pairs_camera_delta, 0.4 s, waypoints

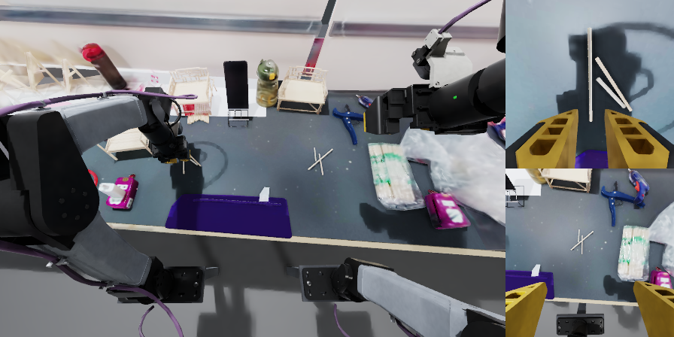R 271 -83 338, 0 3 100, 100 -1 0, 93. L -241 -32 604, 1 39 92, 98 -17 6, 24. Camera 563, 0 -46 -89

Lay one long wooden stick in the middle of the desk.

L: position x=+0 y=+5 z=+16 rotation rx=-2.8 ry=-0.7 rz=-0.1 grip=-1
